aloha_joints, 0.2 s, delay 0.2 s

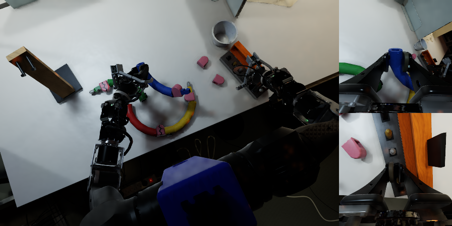R joints -4 55 -25 68 56 7 -23, 232 -380 38, 43 3 -90, 6 -100 0, 12. L joints -22 -11 37 68 -56 -6 22, 392 -12 128, 62 -65 -45, -37 -74 56, 30. Camera 93 12 919, 14 -6 -99, -41 -91 0
[-0.385, -0.195, 0.643, 1.183, -0.974, -0.108, 0.392, 0.36, -0.072, 0.953, -0.438, 1.178, 0.977, 0.129, -0.394, 0.14]

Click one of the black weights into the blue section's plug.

[-0.385, -0.195, 0.643, 1.183, -0.974, -0.108, 0.392, 0.00, -0.131, 1.033, -0.399, 1.296, 1.043, 0.088, -0.431, 0.00]
